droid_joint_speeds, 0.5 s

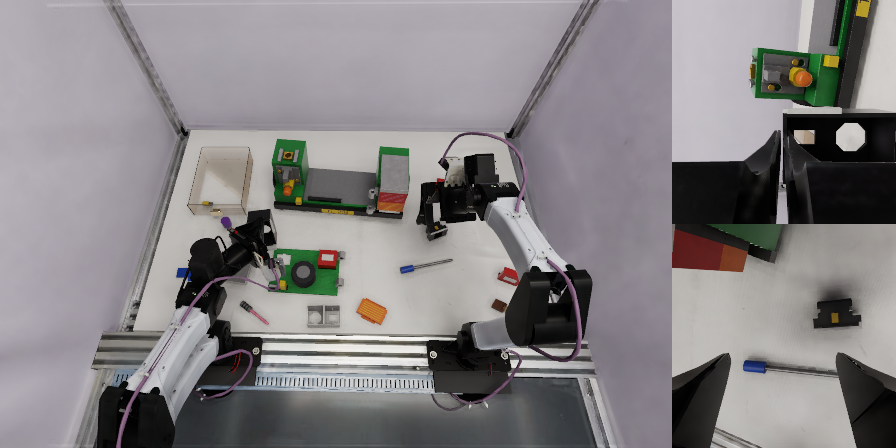R joints 4 82 64 -41 -17 -2, 321 -233 138, 47 33 -82, 25 -94 -24, 89. L joints -8 37 10 16 31 82, 276 209 168, 76 -63 -17, -28 -8 -96, 4. Camera -173 12 956, 50 1 -87, 2 -100 -1

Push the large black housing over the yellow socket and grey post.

[0.00, 0.00, 0.00, 0.00, 0.00, 0.00, 0.00, -0.07, 0.53, -0.03, 0.67, 0.09, 0.11, 1.00]
